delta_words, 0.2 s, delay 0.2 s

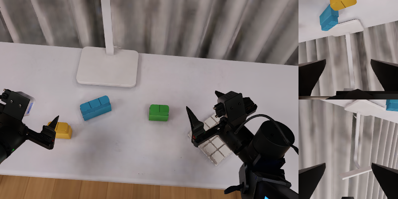R 168 542 329, -49 18 85, -86 6 -51, 84. L -231 589 316, 32 43 85, -91 -11 40, 84. Camera 777, 5 85 52, 100 -6 0

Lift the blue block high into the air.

R left 27 down 13 away 22 tipnear 2 ccw 16 tipright 3 L right 25 down 40 away 34 tipnear 8 cw 12 tipleft 6
